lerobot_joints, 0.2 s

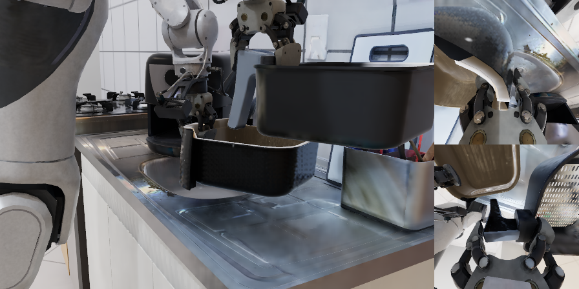R joints 90 -19 -70 -122 22 17 84, 309 -326 286, 7 5 -100, 37 -93 -2, 101. L joints 144 107 -143 -89 19 -40 -26, 291 -103 118, 2 -4 -100, -55 83 -4, 30. Camera -90 -913 320, 46 86 -22, 88 -47 0
{"right_j1.pos": 90.1, "right_j2.pos": -19.4, "right_j3.pos": -69.6, "right_j4.pos": -122.4, "right_j5.pos": 22.0, "right_j6.pos": 17.0, "right_j7.pos": 84.4, "right_grip.pos": 84, "left_j1.pos": 143.9, "left_j2.pos": 106.7, "left_j3.pos": -142.9, "left_j4.pos": -89.2, "left_j5.pos": 19.5, "left_j6.pos": -39.9, "left_j7.pos": -25.7, "left_grip.pos": 25}

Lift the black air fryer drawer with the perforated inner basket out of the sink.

{"right_j1.pos": 93.8, "right_j2.pos": -23.9, "right_j3.pos": -75.3, "right_j4.pos": -122.3, "right_j5.pos": 26.0, "right_j6.pos": 15.2, "right_j7.pos": 80.2, "right_grip.pos": 50, "left_j1.pos": 145.9, "left_j2.pos": 112.9, "left_j3.pos": -143.5, "left_j4.pos": -81.6, "left_j5.pos": 14.3, "left_j6.pos": -41.5, "left_j7.pos": -28.3, "left_grip.pos": 0}
